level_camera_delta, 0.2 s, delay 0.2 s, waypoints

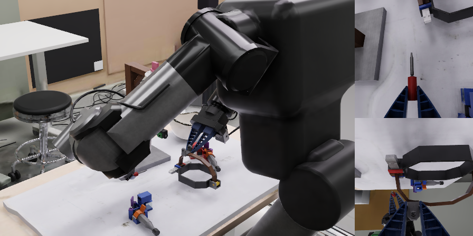R 42 656 1293, -55 59 -59, 73 -1 -69, 17. L -134 695 1201, 37 73 58, 63 26 -73, 11. Camera 768, 0 40 92, 100 0 0

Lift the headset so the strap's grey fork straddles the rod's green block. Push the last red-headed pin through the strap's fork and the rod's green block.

R476497500500496500483 L502491502507501505489
